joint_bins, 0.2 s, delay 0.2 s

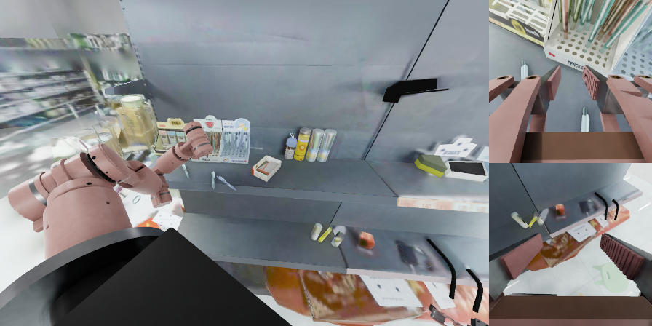R joints -102 85 115 -97 32 45 -16, 566 -443 -216, 72 3 -69, 1 -100 -3, 81. L joints -109 -65 106 -132 5 128 -80, 508 608 69, 45 49 -74, 80 -60 9, 34. Torso joints 379. Base. Head 34 34. Camera 48 29 529, 67 47 -58, 57 -82 0

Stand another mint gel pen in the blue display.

128 128 128 128 128 128 128 255 113 140 85 163 94 142 144 137 128 128 128 128 128 128
